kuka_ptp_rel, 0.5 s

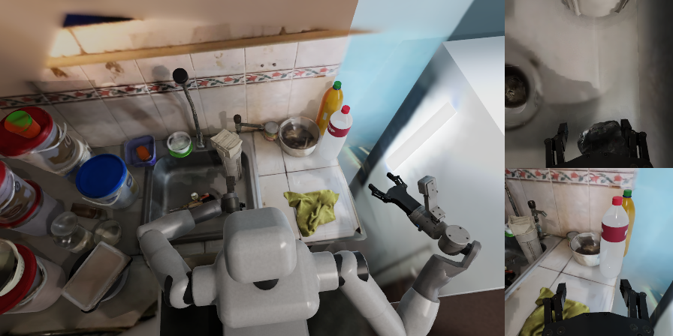R joints -48 30 89 -124 51 44 67, 262 -423 477, 89 40 -24, 41 -91 1, 72. L joints -53 32 87 -95 -123 17 68, 405 93 23, 31 1 -95, 1 -100 0, 72. Camera -101 22 1325, 48 -3 -88, -11 -99 -2

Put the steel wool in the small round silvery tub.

L: PTP_REL {A1 0.22, A2 -3.12, A3 -2.66, A4 4.25, A5 -9.25, A6 -8.33, A7 5.23}
